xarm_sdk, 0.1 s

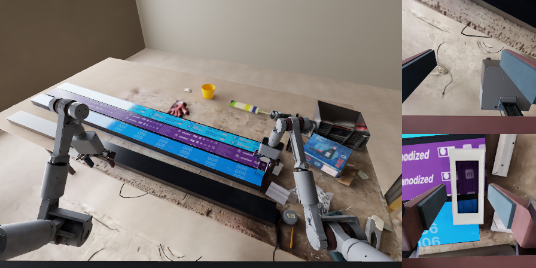R 621 -310 91, 19 -11 -98, -49 -87 0, 54. L 533 410 192, 4 1 -100, 1 -100 -1, 78. Base. Camera 114 1 803, 71 0 -71, 0 -100 0
right.set_servo_cartesian([620.6, -310.4, 91.1, 179.8, -12.6, -29.0])
right.set_gripper_position(589)
left.set_servo_cartesian([532.8, 410.0, 191.7, -179.2, -2.2, 0.8])
left.set_gripper_position(850)
base.move(0.0, 0.0, 0.0)

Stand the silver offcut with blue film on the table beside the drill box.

right.set_servo_cartesian([621.4, -311.6, 85.9, 179.8, -12.6, -29.0])
right.set_gripper_position(584)
left.set_servo_cartesian([532.6, 410.1, 191.6, -179.2, -2.3, 0.8])
